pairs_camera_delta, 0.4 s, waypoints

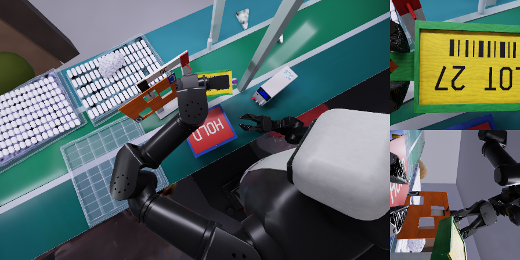R 236 -44 791, -96 -12 -25, 7 -98 18, 30. L -14 -200 712, 0 -26 97, 11 96 26, 38. Camera 927, 0 -19 -98

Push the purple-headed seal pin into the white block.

R: position x=+0 y=+0 z=+0 rotation rx=+0.0 ry=+0.1 rz=-0.1 grip=+1 | L: position x=+3 y=-17 z=+2 rotation rx=+3.1 ry=-6.3 rz=+7.3 grip=-38
